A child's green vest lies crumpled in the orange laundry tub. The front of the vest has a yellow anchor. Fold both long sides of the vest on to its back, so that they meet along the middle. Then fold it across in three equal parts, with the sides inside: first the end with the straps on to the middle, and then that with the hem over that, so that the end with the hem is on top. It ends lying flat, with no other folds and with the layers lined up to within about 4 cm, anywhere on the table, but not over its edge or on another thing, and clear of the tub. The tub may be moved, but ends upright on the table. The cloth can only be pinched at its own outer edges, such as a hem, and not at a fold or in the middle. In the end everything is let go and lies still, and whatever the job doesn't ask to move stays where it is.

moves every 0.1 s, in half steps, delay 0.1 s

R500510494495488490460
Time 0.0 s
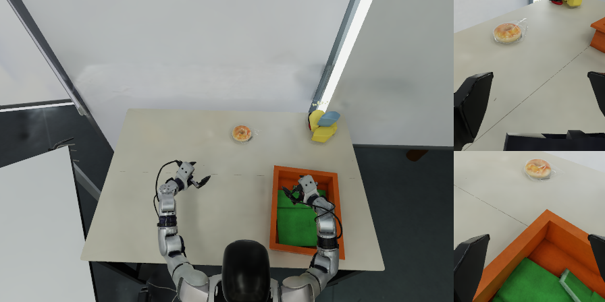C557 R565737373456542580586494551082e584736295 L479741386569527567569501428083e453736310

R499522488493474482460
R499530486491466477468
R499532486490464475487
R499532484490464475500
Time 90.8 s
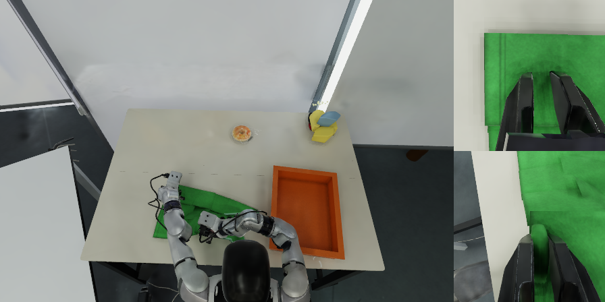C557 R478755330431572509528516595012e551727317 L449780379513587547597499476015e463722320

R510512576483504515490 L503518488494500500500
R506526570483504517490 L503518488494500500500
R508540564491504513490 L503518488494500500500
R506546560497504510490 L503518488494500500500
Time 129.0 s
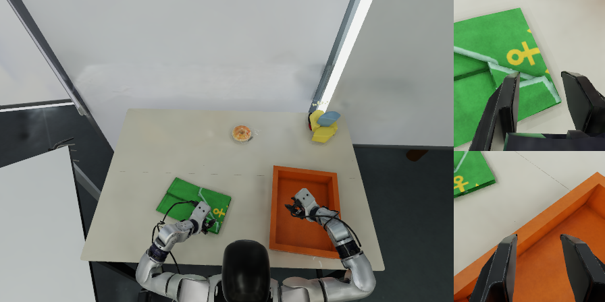C557 R560739353446561558573500568036e596710280 L489760342556566551574488434035e438736289

L501502490501504510500
L499502486503506514500
L497506484501506514500e488472499
L497504484501506514500e486468499
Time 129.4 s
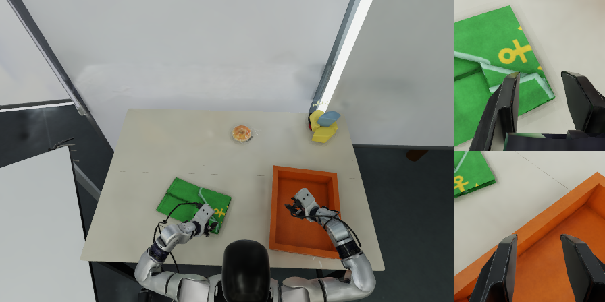C557 R560739353446561558573500568036e596710280 L490760339554568549571493430035e438734290

L499502490501504510500
L502502496
L496504500
L492504504
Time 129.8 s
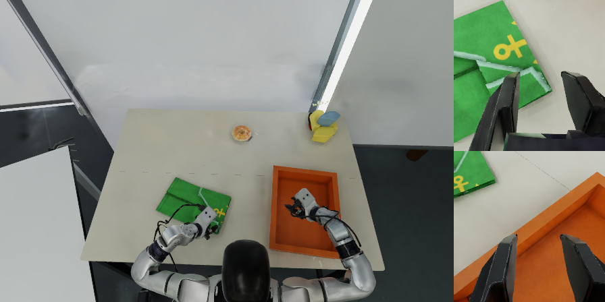C557 R560739353446561558573500568036e596710280 L491760337553571547568498427035e436731290

L492502504
L492502504
L492502504
L492502504
L496500502
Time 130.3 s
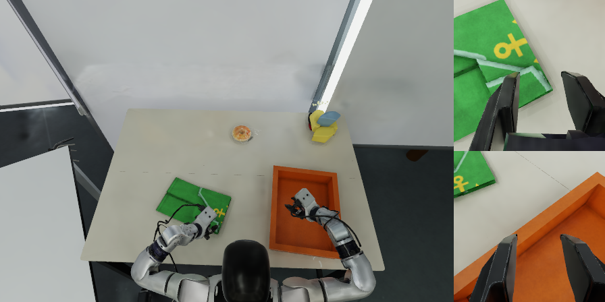C557 R560739353446561558573500568036e596710280 L491760337552571547569497428035e436731290

hold
hold
hold
hold
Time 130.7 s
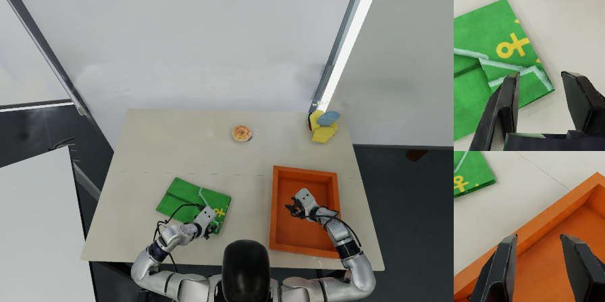C557 R560739353446561558573500568036e596710280 L490760337552571548569498428035e436731290

L502516498498484500500
L506530496498468500500
L515540489496460498500
L515540489496460498500
L512526491496472498500
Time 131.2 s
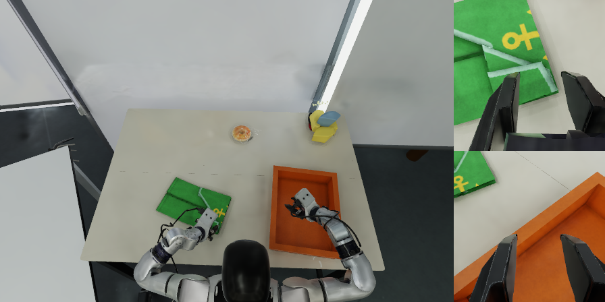C557 R560739353446561558573500568036e596710280 L490765338540572557582499443035e438735289

L510524491496478498500
L510522491496482500500
L514522491496484498500e510516501
L512518491498488498500e506510500
